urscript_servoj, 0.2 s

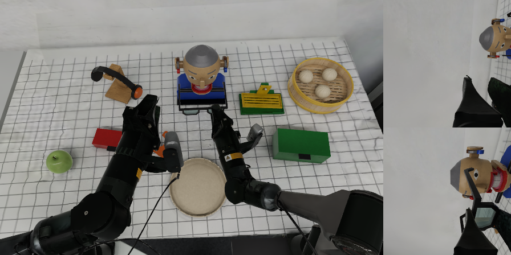R joints 57 93 -39 52 -62 58, 348 -59 241, 98 22 -1, -1 0 -100, 31. L joints -74 65 -67 78 60 9, 265 83 426, 95 -27 -13, -14 -2 -99, 26. Camera 4 3 857, 44 1 -90, -3 -100 -3
servoj([0.9900, 1.6153, -0.6883, 0.9145, -1.0776, 1.0177]) # right
rq_move(175) # right
servoj([-1.2951, 1.1322, -1.1695, 1.3641, 1.0452, 0.1609]) # left
rq_move(188) # left

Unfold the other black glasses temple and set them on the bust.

servoj([0.9817, 1.6321, -0.6947, 0.8952, -1.1058, 1.0303]) # right
rq_move(203) # right
